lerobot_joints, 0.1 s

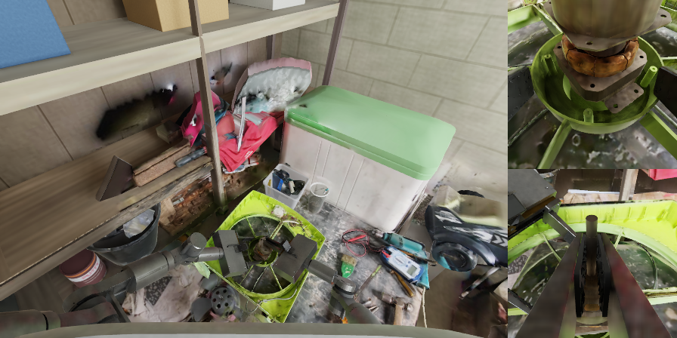R joints 117 -95 -87 -24 100 48 -132, 571 -57 167, 61 75 -24, 78 -63 2, 7. L joints -112 -101 132 -36 -78 20 95, 573 -5 96, 39 -72 -57, -92 -35 -18, 94. Torso joints 200. Base. Camera 58 2 1023, 74 0 -67, 0 -100 1
{"right_j1.pos": 117.2, "right_j2.pos": -95.2, "right_j3.pos": -86.6, "right_j4.pos": -23.8, "right_j5.pos": 100.5, "right_j6.pos": 47.8, "right_j7.pos": -131.8, "right_grip.pos": 7, "left_j1.pos": -112.2, "left_j2.pos": -100.6, "left_j3.pos": 132.4, "left_j4.pos": -36.3, "left_j5.pos": -78.3, "left_j6.pos": 20.1, "left_j7.pos": 95.4, "left_grip.pos": 100, "t1.pos": 200.0, "forward.pos": 0.0, "left.pos": 0.0, "turn_left.pos": 0.0}

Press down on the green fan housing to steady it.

{"right_j1.pos": 117.5, "right_j2.pos": -95.3, "right_j3.pos": -86.4, "right_j4.pos": -22.9, "right_j5.pos": 100.8, "right_j6.pos": 47.9, "right_j7.pos": -132.7, "right_grip.pos": 0, "left_j1.pos": -112.2, "left_j2.pos": -100.4, "left_j3.pos": 133.2, "left_j4.pos": -36.4, "left_j5.pos": -77.7, "left_j6.pos": 19.7, "left_j7.pos": 94.6, "left_grip.pos": 100, "t1.pos": 200.0, "forward.pos": 0.0, "left.pos": 0.0, "turn_left.pos": 0.0}
